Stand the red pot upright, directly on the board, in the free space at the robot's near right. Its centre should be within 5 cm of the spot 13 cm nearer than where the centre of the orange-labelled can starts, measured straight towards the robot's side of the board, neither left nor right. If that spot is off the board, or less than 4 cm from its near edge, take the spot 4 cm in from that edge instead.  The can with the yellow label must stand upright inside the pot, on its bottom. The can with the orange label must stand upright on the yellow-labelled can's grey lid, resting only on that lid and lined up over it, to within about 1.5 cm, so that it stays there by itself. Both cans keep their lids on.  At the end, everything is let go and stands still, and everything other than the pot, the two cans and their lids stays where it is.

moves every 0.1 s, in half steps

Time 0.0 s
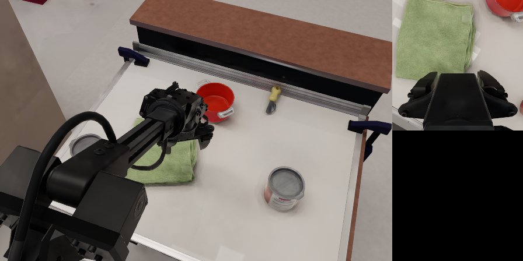C555 R494630332495598519401499483056

R503500521498500500475
R507500541496502497475
R510500564493504495486
R509502570489504494500
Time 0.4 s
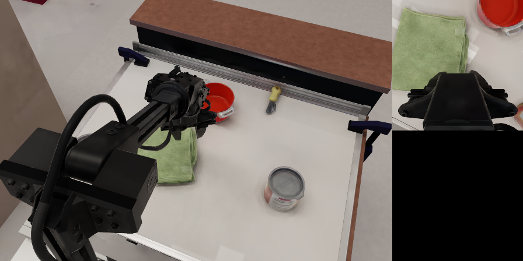C555 R496629340498599516401500486032

R508502564491502495500
R508506562489502492500
R509508568487504492500
R507510570489504492500
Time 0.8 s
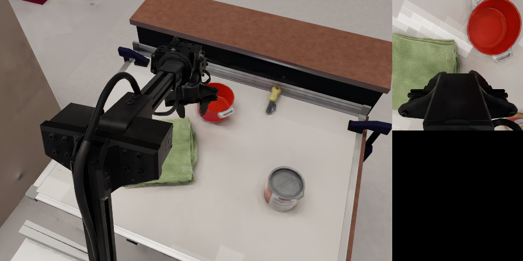C555 R498630353502600509401503489032

R508512562491504493500
R507512551493502495500
R507512541493502495500
R504512533495502495500
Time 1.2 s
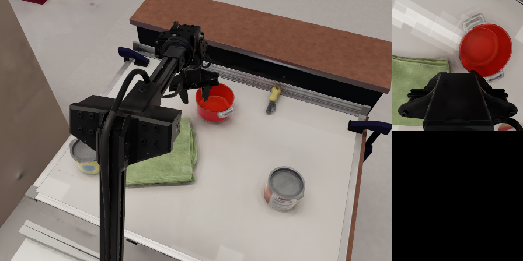C555 R499631363505600504401506491032

R503510527
R501510520496502497500
R502510514
R502508514
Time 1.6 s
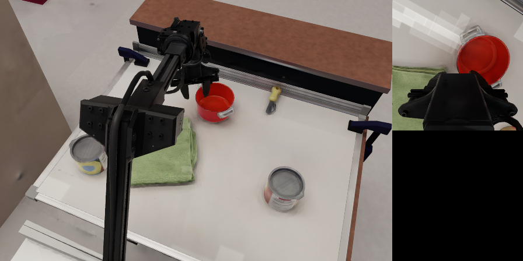C555 R500633367506600503401506491032

R502508512
R500510514
R500510512
R501506508496500497500
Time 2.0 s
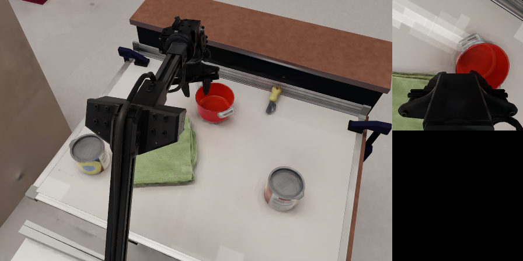C555 R500634369506600502401507491032

R502502502
R500502502
hold
hold
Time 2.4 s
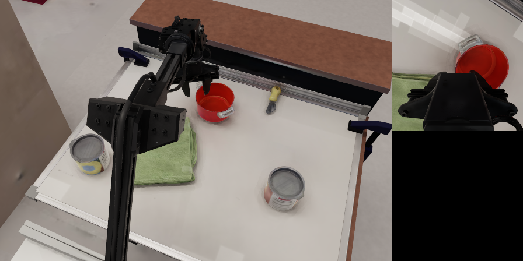C555 R500634370507600502401507491032

hold
hold
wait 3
R502522498
R503546496
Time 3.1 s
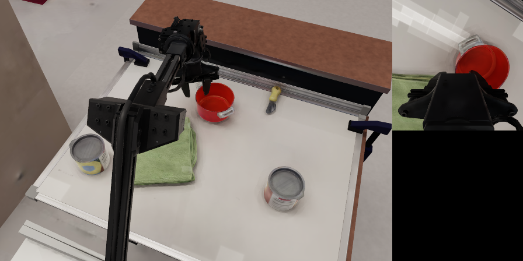C555 R500636370508600502401508491032

R501550496
R499546494
R501532496
R500522498
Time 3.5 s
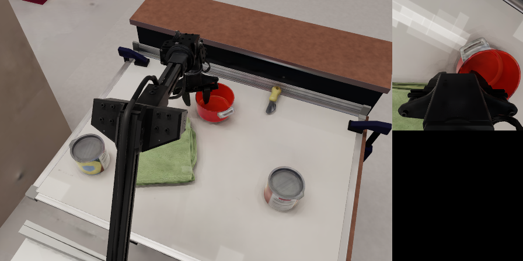C555 R500643370508600502401508491032

R500514498500500500469
R500508498500500500469
R502504498500502500483
hold
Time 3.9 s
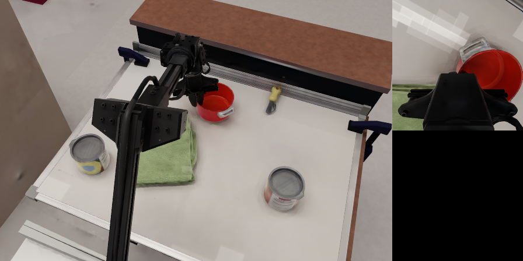C555 R501644370508600502401508492004

R500504498
R500504500
R500486500
R500472498
R500444500
R500422500
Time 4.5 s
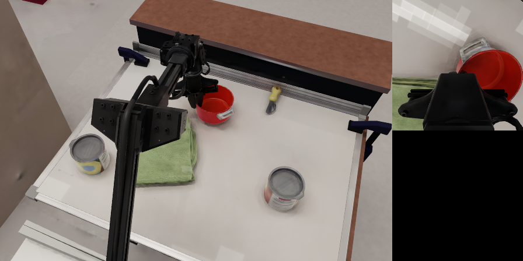C555 R500641368507600497401506492004

R501436506
R503462510508498499497
R502488502
R502492502
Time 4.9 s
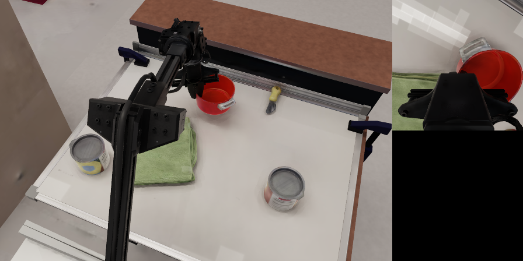C555 R500636369507600499401507492004

R500492500
R500492500
R500492502
R502492502
hold
R498496500
hold
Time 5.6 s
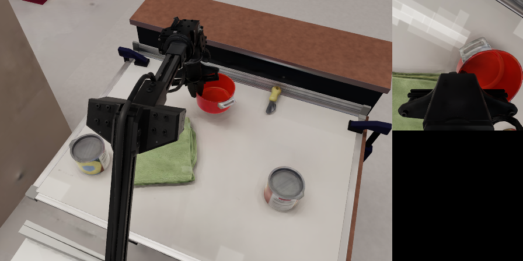C555 R500635369507600500401507492004

hold
hold
hold
R499500474
R501498448
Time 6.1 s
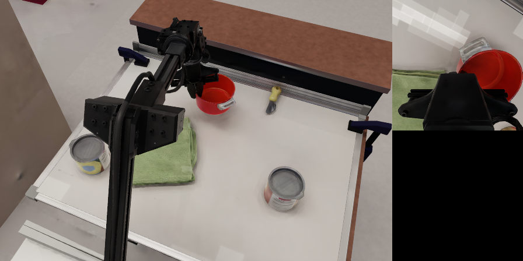C555 R500634366507600500401507492004

R501496430
R504496426
R506494424
R508496453
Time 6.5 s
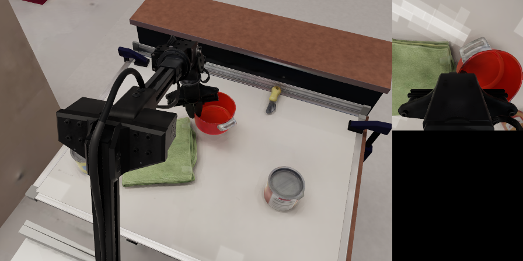C555 R499633353507600500401507491004

R506496452
R506500438
R508498422
R511498449
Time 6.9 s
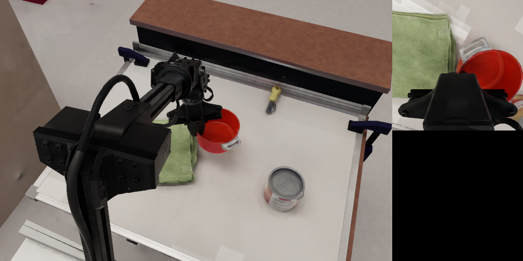C555 R500633341507600500401507491004

R510496451
R510500439
R512498423
R511498449
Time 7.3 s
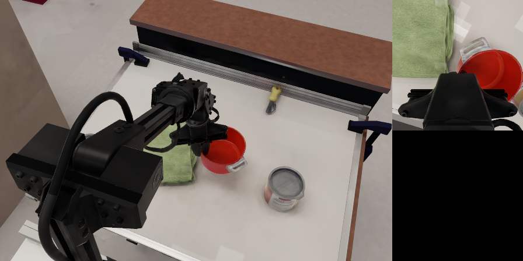C555 R502632329507600500401507491004

R511500449
R512502439
R514502423
R511500449
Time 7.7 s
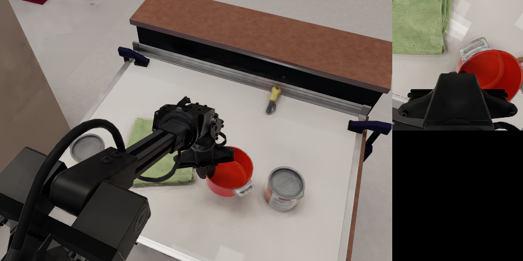C555 R504632318507600500401507491004

R513502449
R516504440503500496497
R520506424
R515504449
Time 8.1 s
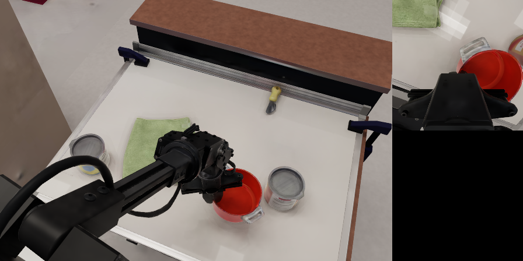C555 R507633306508600501401508491004

R519508450
R524512441
R527514431
R520510452
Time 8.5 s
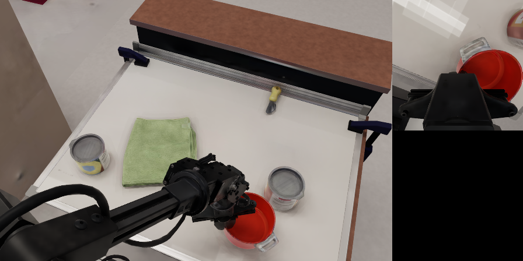C555 R511635295509600501401509490004

R521514464
R522518469
R522518469
R513514481
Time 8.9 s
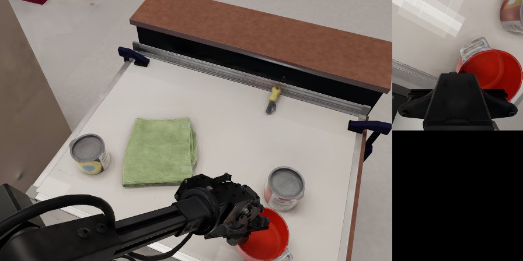C555 R516636290511599502401511490004

R503520490
R501524494
R501524494
R501522496
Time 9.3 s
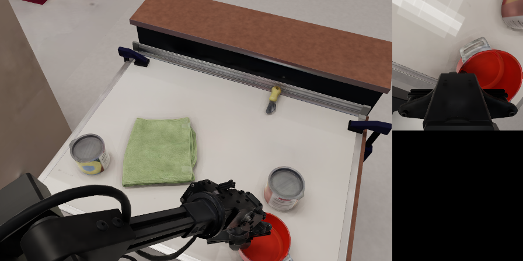C555 R517640289511599502401511490004

R499518496
R496516497
R498518498
R498520498
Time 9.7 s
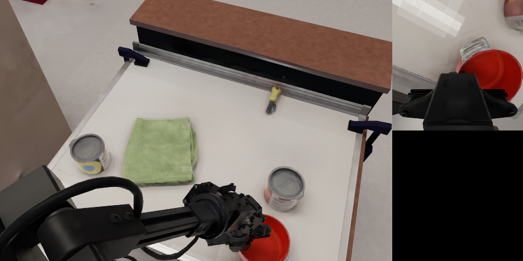C555 R517642289511599502401511490004

R496516497498502502528
R496508497498500502528
R498506498500500502520
R496506497
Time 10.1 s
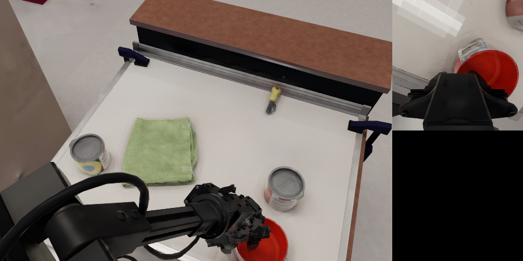C555 R517643289511599502401511490031

R498506498
R496506497
R498504498
hold
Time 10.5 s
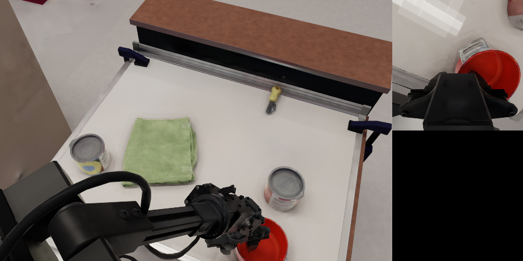C555 R516643289510599501401510490031

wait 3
R500476500
R500452500
R497446508
R492450515503496496500
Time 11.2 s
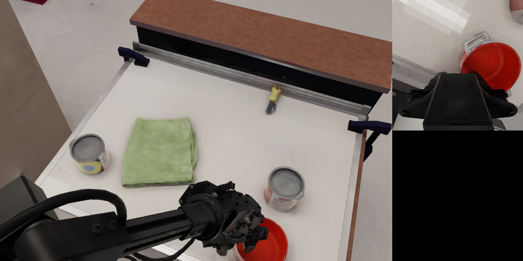C555 R514638287507600499401507491031

R474460533502492498500
R456466547502488498500
R465476540502488498500
R463480539500488498500
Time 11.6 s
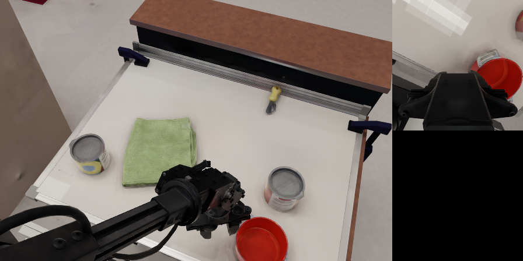C555 R507634294507600499401506486031

R454482544500488500500
R443480553500482500500
R465484534502488500500
R465486536502488500500
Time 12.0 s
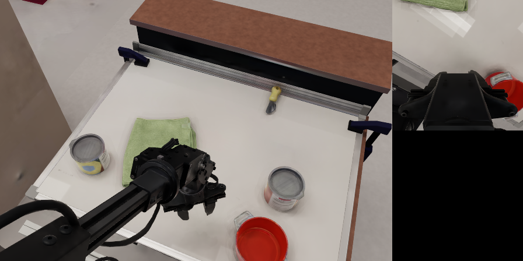C555 R499632301506600499403505478031

R454486542500488500500
R441486553502484500500
R461490533502488500500
R461494533500488502500
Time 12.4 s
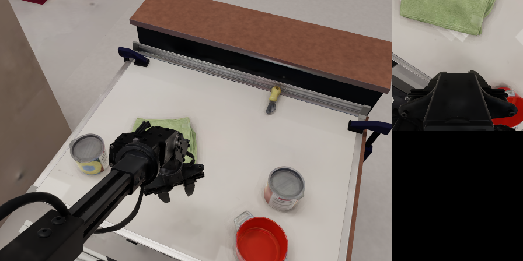C555 R490630308506600501404506471031

R450494542497490504500
R439494550497486504500
R460494531500490502500
R460496531500490500500
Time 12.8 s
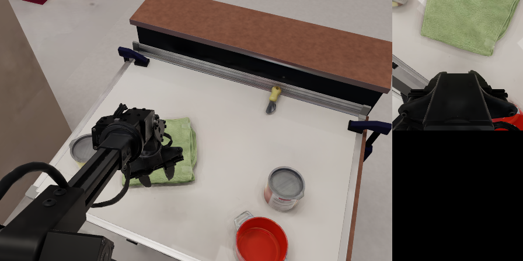C555 R482629316504600501406504465031

R450496542500490502500
R437496550498486502500
R460498531498492502500
R460500531500490502500
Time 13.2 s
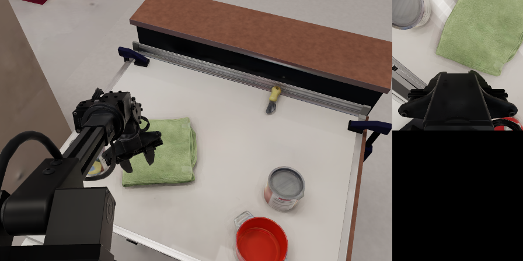C555 R473629323503600501409503459031

R448498542500490502500
R435500550500488502500
R458500531500492502500
R464502526498494502500
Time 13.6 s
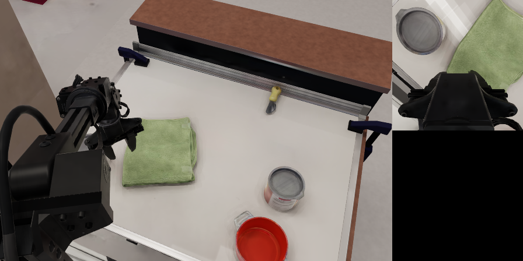C555 R464630330501600501411501454031

R462502529500494500500
R457502533
R462502525498494500500
R471500518
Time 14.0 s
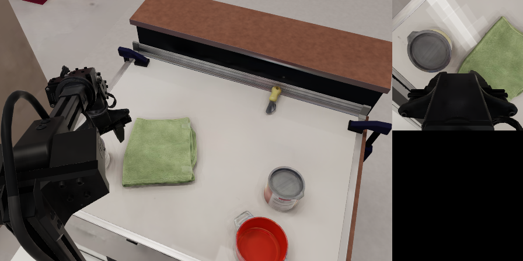C555 R458631336501600500413501451031

R478502515
R480500514
R482502512
R482500512500498502500
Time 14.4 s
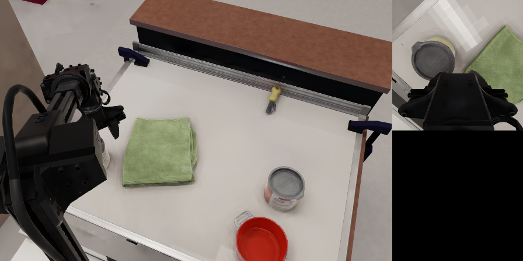C555 R455632338501600500413501450031

R483500510
R483500510
R485500508
R489498505
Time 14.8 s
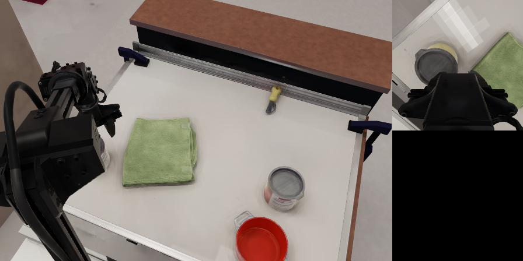C555 R453632340500600500414500450031

R494496501
R494496501
R496496501
R494496501
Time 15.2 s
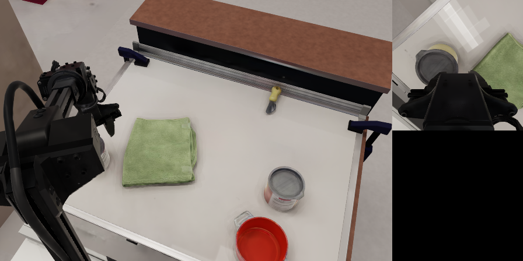C555 R453632340500600500413500450031

R496496501
hold
hold
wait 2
R498518498
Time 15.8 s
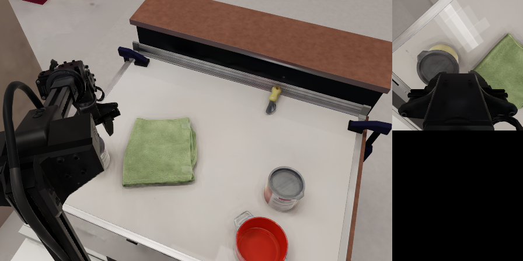C555 R453632340500600500413500450031

R501536496
R501540496
R501534494
R501524496
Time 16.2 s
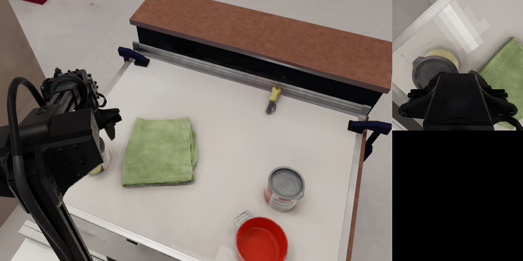C555 R452637341500600501413500450031

R501518496
R501512496500500500470
R501508496500498500470
R500504498500498500483
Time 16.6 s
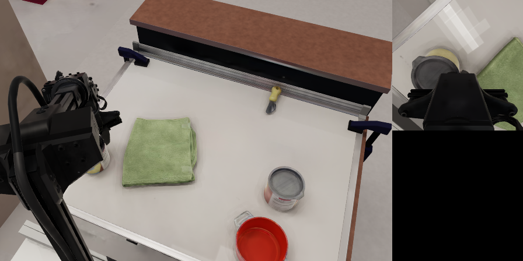C555 R452638340500600501413500450008

R500504498500500500494
R502504498500500500494
R502504498500498500494
R502488498
R502472498
R502440498
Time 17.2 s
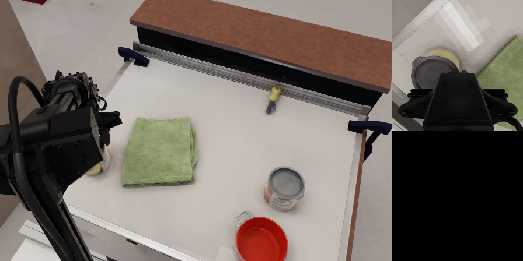C555 R452637339500600498413499450008

R502410500
R499432508506500501494
R499466510508500501494
R501490504
